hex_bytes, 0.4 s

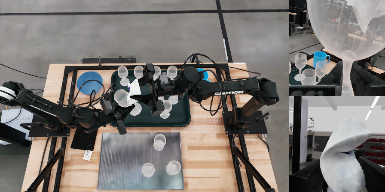R -50 587 291, -94 -27 -20, -20 -5 98, 39. L -60 736 298, 90 4 43, 43 -19 -88, 8. Camera 1047, -1 91 42, 100 1 0

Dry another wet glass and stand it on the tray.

81E80A8538008008008F68048007FF86A8627AEFFF
